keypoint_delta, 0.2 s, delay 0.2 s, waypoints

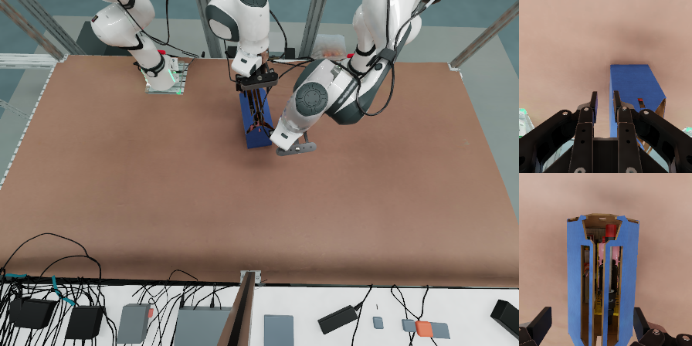R -10 671 563, 2 100 1, -98 3 -18, 89. L 98 692 382, -5 96 26, -99 0 -17, 24. Camera 932, 1 95 32, 100 -1 0

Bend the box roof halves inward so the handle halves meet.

R500500497494502497493496500 L500500501495501497504502498
